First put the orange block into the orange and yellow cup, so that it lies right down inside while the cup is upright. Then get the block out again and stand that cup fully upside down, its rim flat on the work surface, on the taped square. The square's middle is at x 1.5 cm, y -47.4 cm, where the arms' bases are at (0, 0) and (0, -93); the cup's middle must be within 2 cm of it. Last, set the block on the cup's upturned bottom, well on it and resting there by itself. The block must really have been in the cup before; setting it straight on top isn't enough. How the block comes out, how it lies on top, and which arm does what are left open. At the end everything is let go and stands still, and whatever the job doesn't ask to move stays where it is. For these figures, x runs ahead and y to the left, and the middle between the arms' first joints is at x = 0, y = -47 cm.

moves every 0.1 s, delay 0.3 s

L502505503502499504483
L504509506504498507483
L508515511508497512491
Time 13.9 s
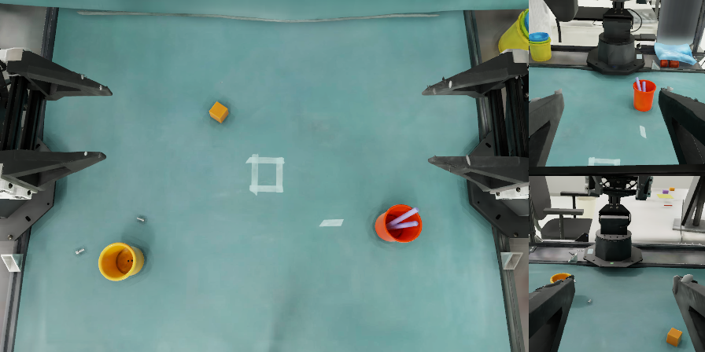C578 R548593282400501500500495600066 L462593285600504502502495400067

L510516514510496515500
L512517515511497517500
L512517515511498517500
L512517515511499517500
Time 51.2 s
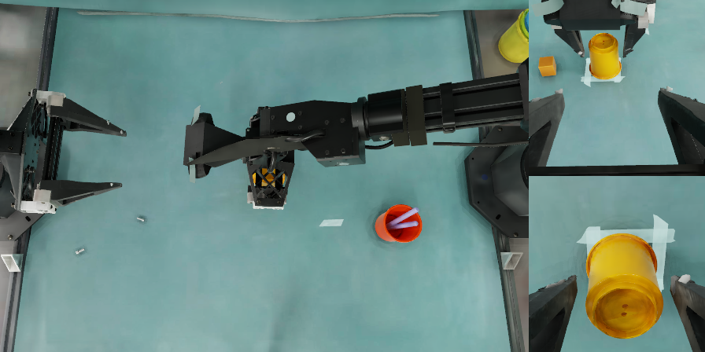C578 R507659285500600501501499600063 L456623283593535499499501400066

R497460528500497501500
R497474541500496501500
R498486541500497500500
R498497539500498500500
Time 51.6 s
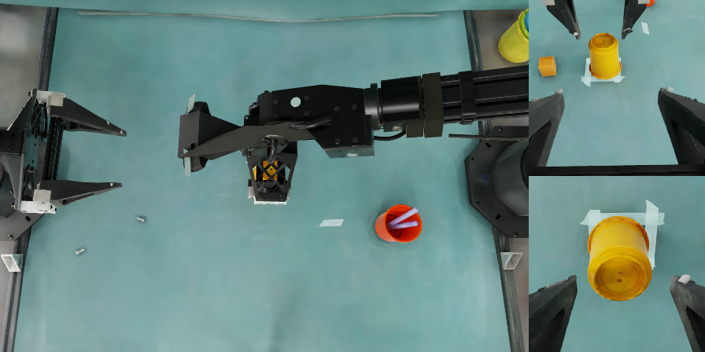C578 R508648286501600501499499600063 L456623283593535499499501400066

R498504533500497499500
R499511528500497499500
R500513525499498498500
R499511520
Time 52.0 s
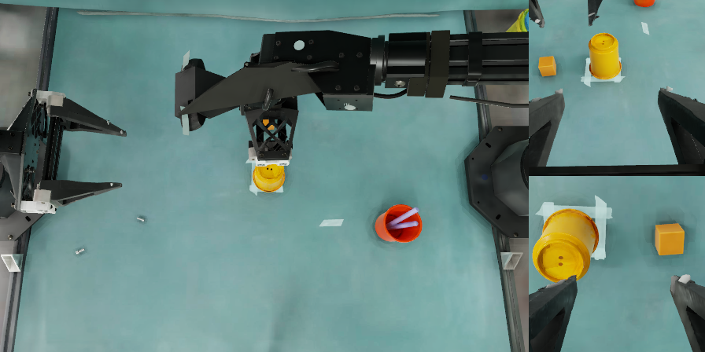C578 R507643299501600502494498600063 L456623283593535499499501400066

R499512515499499499500
R498512512
R498512511500499499500
R499511510
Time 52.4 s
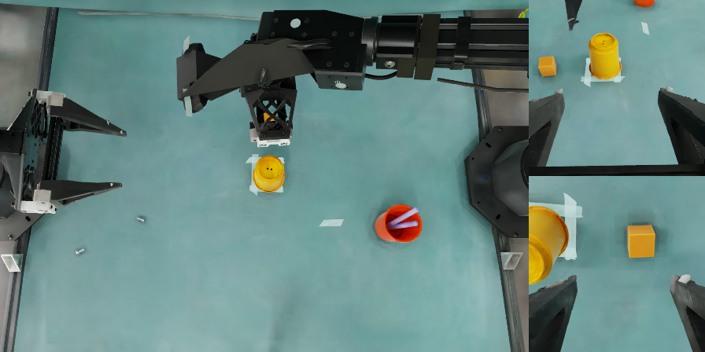C578 R508646306502600502491499600063 L456623283593535499499501400066

R499511510500499499500
R499511511
R499510511499499500500
R499508509
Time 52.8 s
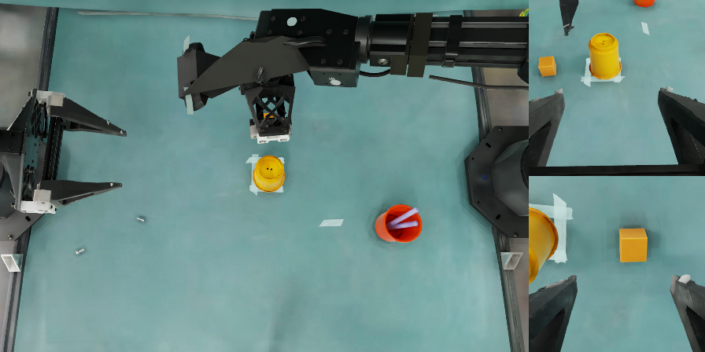C578 R507648308502600502489499599063 L456623283593535499499501400066

R500507507
R500507505
R500506504
R500506503
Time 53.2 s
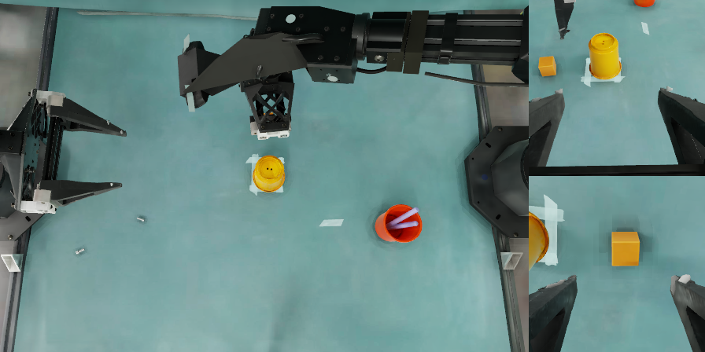C578 R507649309502600502487499599063 L456623283593535499499501400066

R501506503
R500504504
R500502503
hold
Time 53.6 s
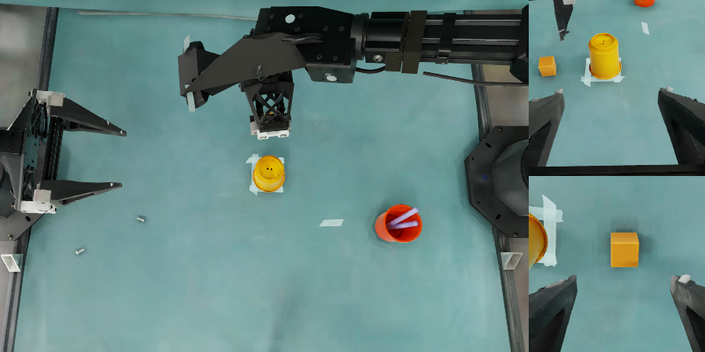C578 R507650310502600501487499599063 L456623283593535499499501400066

hold
hold
hold
R498508499500500500486
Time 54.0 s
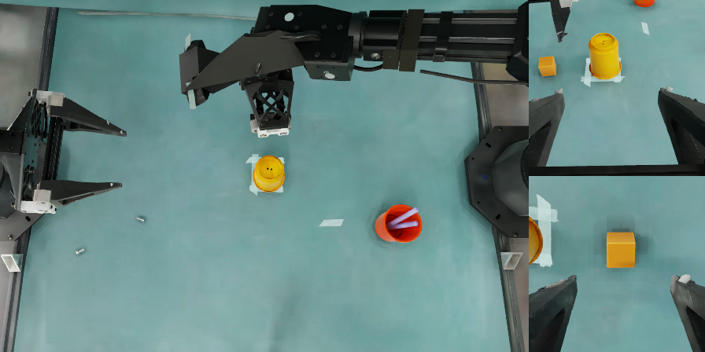C578 R507651311503600501488499599063 L456623283593535499499501400066

R498517498500500500486
R498523498500500500492
R501526497
R503525497
R503520497
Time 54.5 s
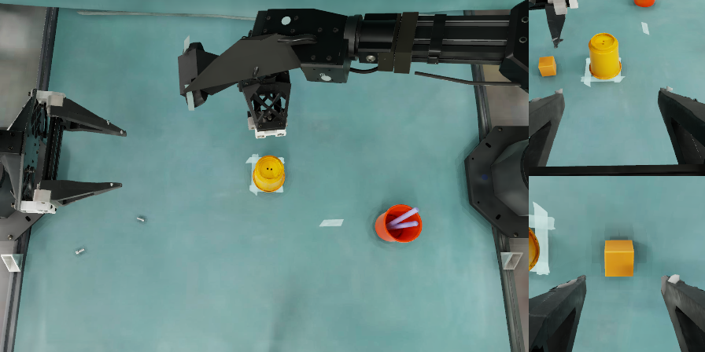C578 R506655311501600501488499599049 L456623283593535499499501400066

R503515497
R504513497
R504513497
R504513498
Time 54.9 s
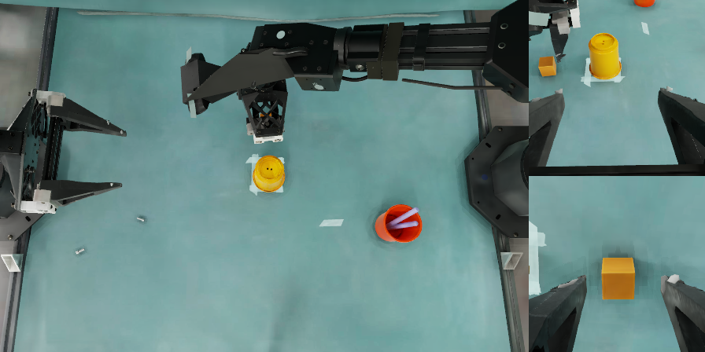C578 R505661311501600501488499599049 L456623283593535499499501400066

R504512497
R504511497
R504510497
R504507497
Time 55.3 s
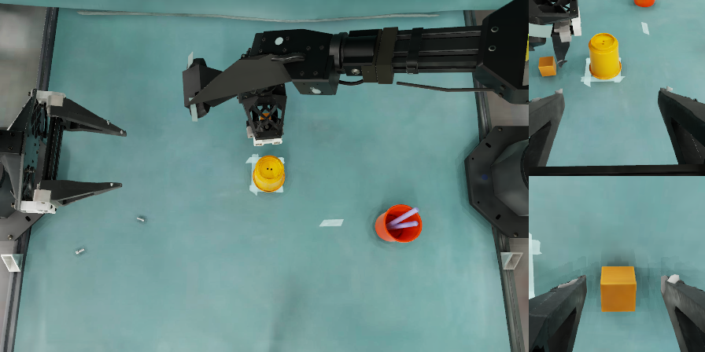C578 R505664311501600501488499599049 L456623283593535499499501400066

R504505497
R504504496
R504503497
R504503497
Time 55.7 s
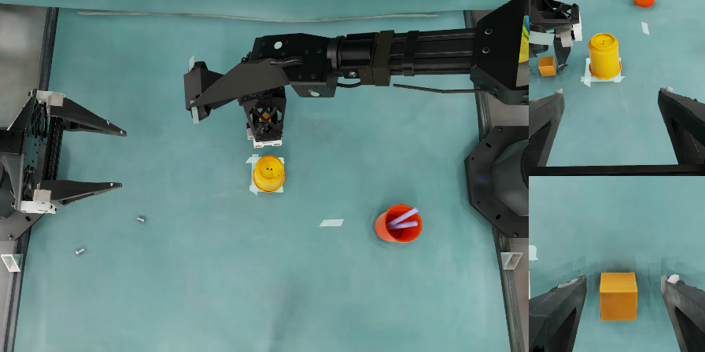C578 R505666311501600501488499599049 L456623283593535499499501400066

R504503497
R503502497
R502501498
R500500497
hold
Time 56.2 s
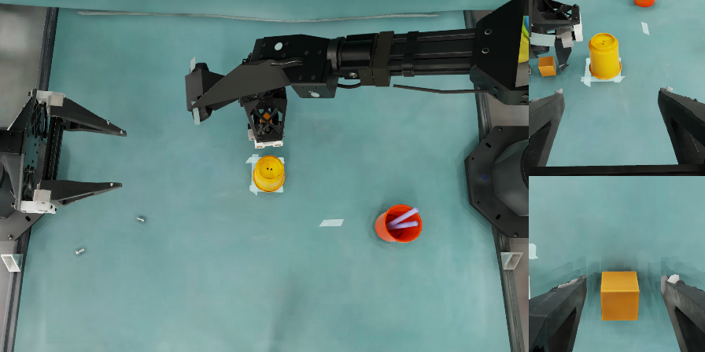C578 R506667311502600501488499599049 L456623283593535499499501400066

hold
hold
hold
hold
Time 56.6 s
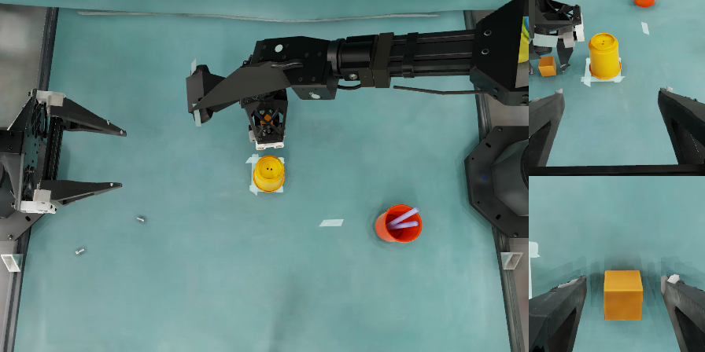C578 R506667310503600501488499599049 L456623283593535499499501400066

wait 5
R500499501500501500462
R500499501500501500462
R500500501500500500477
R500499501500500500489
R500499501500500500489
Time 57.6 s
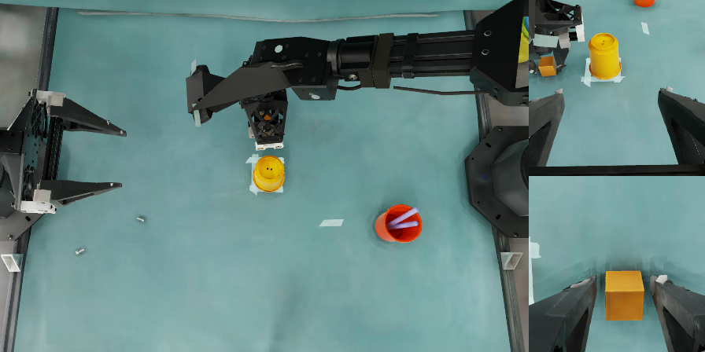C578 R506667310503600501488499599029 L456623283593535499499501400066

R500499501500500500489
R499489500
R499478499
R498462491
R497449484
R496447471
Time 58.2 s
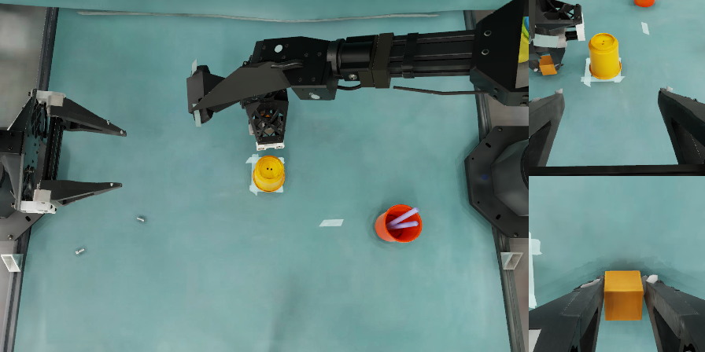C578 R507666310504600500488500599024 L456623283593535499499501400066

R497451462
R498465461
R498477466
R498485474
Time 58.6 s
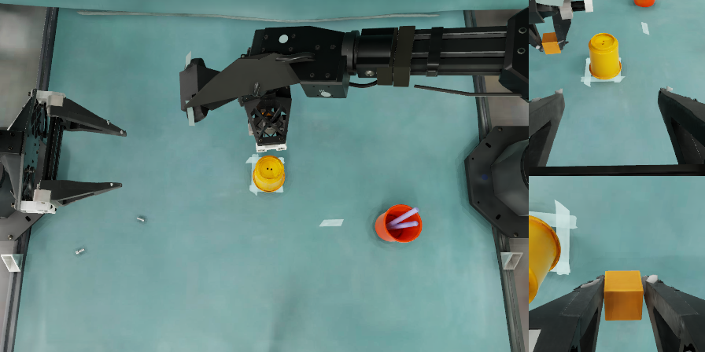C578 R507653304505600500489500599024 L456623283593535499499501400066

R498488480
R499489485
R499493488
R499496489
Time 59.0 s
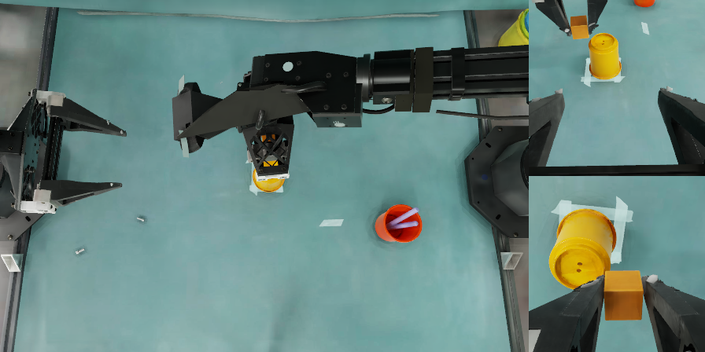C578 R507647292504600501489500599024 L456623283593535499499501400066

R499498491
R500499491
R501500491
R501500491
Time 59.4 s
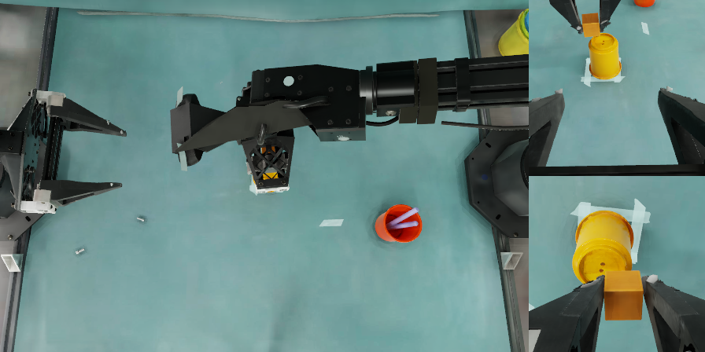C578 R507646288504600501489500599024 L456623283593535499499501400066

R501500492
R500498494
R501498497
R501498499
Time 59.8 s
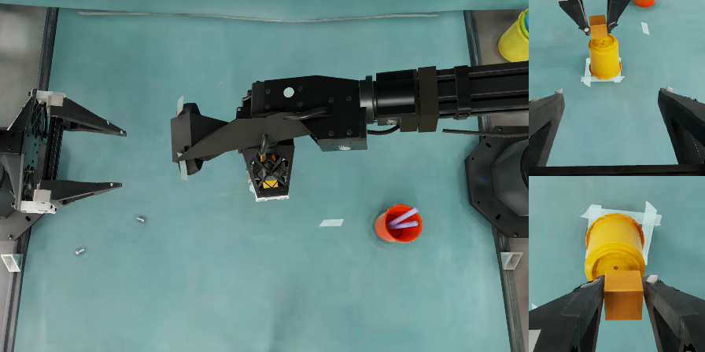C578 R507647285503600501488500599024 L456623283593535499499501400066

R500497499
R500497499
R500497499
R500497499
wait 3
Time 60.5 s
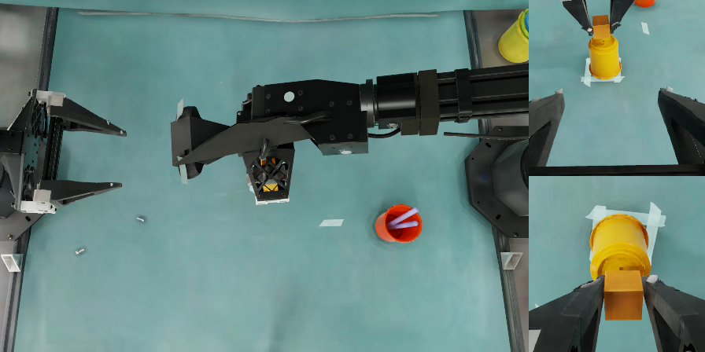C578 R507647285503600501489500599024 L456623283593535499499501400066

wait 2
R500503500
R501505499
R501507499
R500509499
R500510499
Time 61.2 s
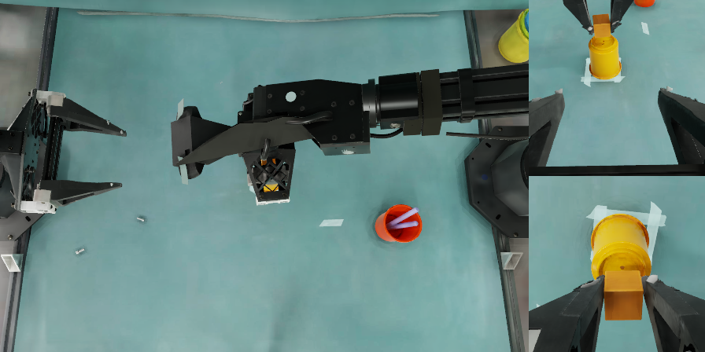C578 R507647285503600501489500599024 L456623283593535499499501400066

R500508499
R501510500
R501511499
R501510500
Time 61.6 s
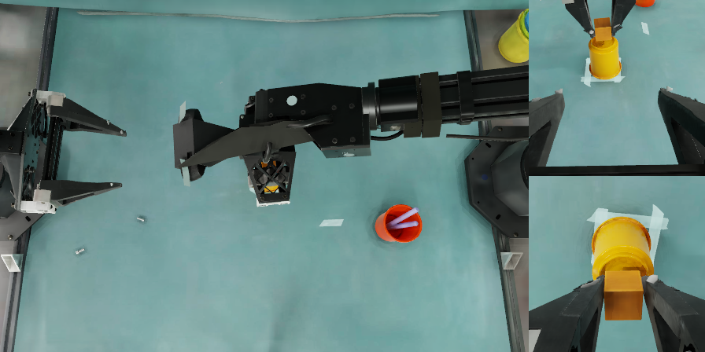C578 R507648284502600501489499599024 L456623283593535499499501400066

R501509500
R501508500
R501508500
R501507499
